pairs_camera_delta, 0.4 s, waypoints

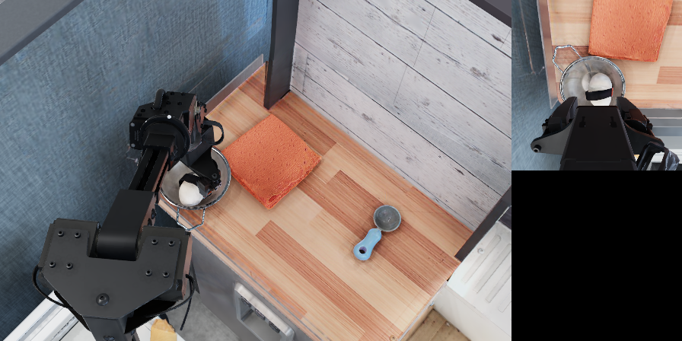R -83 2 866, -1 41 91, 75 61 -27, 49. Camera 853, 0 -42 -91

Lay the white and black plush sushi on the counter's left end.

position x=+8 y=+9 z=+19 rotation rx=-0.1 ry=+1.2 rz=-0.6
